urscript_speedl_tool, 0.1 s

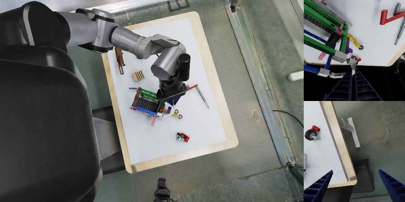R 47 843 -238, 20 96 20, -4 21 -98, 103. L 94 831 129, 12 94 -32, 94 0 35, 9. Camera 995, 0 99 17, 100 0 0

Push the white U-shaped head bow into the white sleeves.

speedl(in_tool([0.000, 0.000, 0.000, 0.00, 0.00, 0.00]), a=5) # right
rq_move(0) # right
speedl(in_tool([0.008, -0.010, -0.003, 0.00, 0.00, 0.00]), a=5) # left
rq_move(255) # left
